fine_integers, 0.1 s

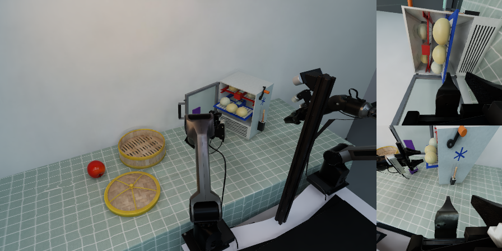R 224 -254 202, 72 19 -66, 26 -96 0, 52. L 447 -35 127, 48 -88 -3, -9 -1 -100, 41. Camera -441 580 841, 73 -37 -58, -45 -89 0
22378,-25427,20170,-27482,-3689,-12354,5186,44657,-3548,12683,-5955,19859,-19590,4061

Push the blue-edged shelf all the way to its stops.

22375,-25440,20192,-27481,-3710,-12384,5212,45913,-3751,14003,-5378,19071,-19741,3956
